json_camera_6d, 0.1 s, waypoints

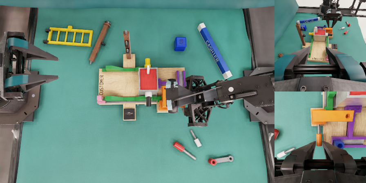R 161 46 630, -22 21 95, 0 -98 22, 12. L -204 -58 449, 93 -1 36, 9 97 -21, 40. Camera 673, 0 -22 -98
{"right": {"position": [0.161, 0.046, 0.630], "rotation": [-0.976, -0.052, -0.209, 0.005, -0.975, 0.221], "gripper": 0.012}, "left": {"position": [-0.204, -0.058, 0.449], "rotation": [0.348, -0.229, -0.909, 0.087, 0.973, -0.212], "gripper": 0.040}}

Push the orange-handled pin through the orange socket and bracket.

{"right": {"position": [0.146, 0.046, 0.631], "rotation": [-0.977, -0.051, -0.209, 0.004, -0.976, 0.219], "gripper": 0.000}, "left": {"position": [-0.205, -0.057, 0.449], "rotation": [0.342, -0.230, -0.911, 0.082, 0.973, -0.215], "gripper": 0.040}}
